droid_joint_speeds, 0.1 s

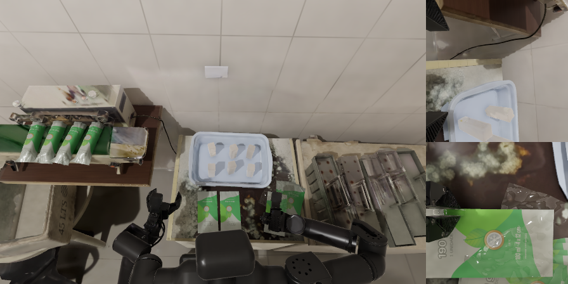R joints -57 -77 100 -131 -125 6 -60, 260 -266 41, 14 -4 -99, -22 -98 1, 9. L joints 25 22 19 -161 51 72 22, 375 235 233, 81 -11 -57, -15 -99 -3, 103. Camera 63 18 1340, 46 0 -89, -1 -100 0

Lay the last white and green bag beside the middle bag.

[-0.01, 0.79, 0.04, 0.15, 0.06, 0.06, -0.40, 1.00, 0.00, 0.00, 0.00, 0.00, 0.00, 0.00, 0.00, 0.00]
